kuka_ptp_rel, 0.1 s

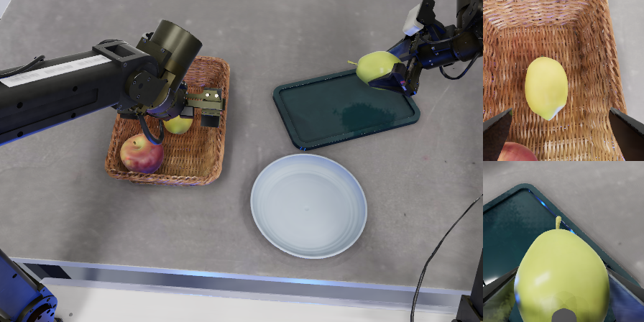R joints -4 131 112 -55 -44 -67, 505 -221 84, 22 68 -70, 94 -35 -4, 71. L joints -30 91 65 -33 -14 -24, 357 138 109, 51 -5 -86, -5 -100 3, 84. Camera -120 2 712, 54 3 -84, 8 -100 1

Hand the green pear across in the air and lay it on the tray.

R: PTP_REL {A1 -0.02, A2 0.21, A3 -0.12, A4 0.24, A5 0.47, A6 0.17}
R: GRIP(54.2)
L: PTP_REL {A1 -0.24, A2 0.06, A3 -0.39, A4 0.30, A5 -0.78, A6 -0.40}
L: GRIP(84.9)
